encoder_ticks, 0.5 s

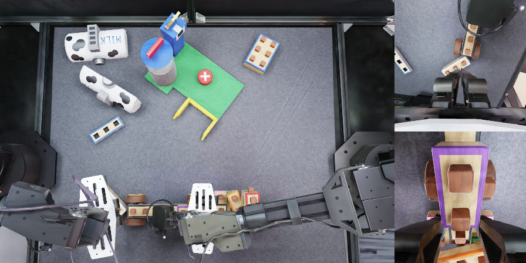R joints 14 29 -11 0 80 13, -106 -45 57, 1 -19 -98, 100 0 1, 31. L joints -18 -7 21 1 75 152, -91 174 154, 0 -1 -100, -98 -19 0, 0. Camera 2 -9 844, 12 0 -99, 0 -100 0
2204,2372,1927,2052,2963,2198,31,1847,1966,2293,2055,2907,3782,0

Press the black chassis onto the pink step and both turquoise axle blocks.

2204,2372,1929,2052,2963,2198,0,1837,2056,2285,2053,2835,3886,0
